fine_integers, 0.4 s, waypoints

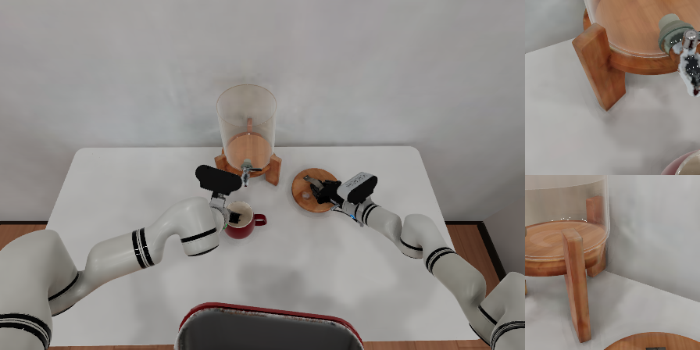R 503 -216 56, 73 43 -53, 50 -86 0, 20. L 419 61 102, 48 -6 -87, -35 -93 -13, 7. Camera 92 -3 817, 52 -6 -85, -9 -100 1
50259,-21551,5641,-24580,-6617,-13639,1962,41936,6120,10167,-29472,5815,-7733,742

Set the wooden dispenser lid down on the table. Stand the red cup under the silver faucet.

50260,-21548,5612,-24566,-6623,-13644,0,45587,4404,8618,-29199,1090,-7290,0
